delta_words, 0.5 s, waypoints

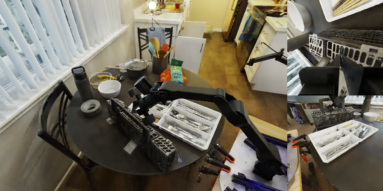R -64 555 533, -60 75 28, 44 60 -67, 1. Camera 721, -2 65 76, 100 2 0

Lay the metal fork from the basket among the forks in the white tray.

R right 42 up 77 away 1 ccw 5 tipleft 10 close 1
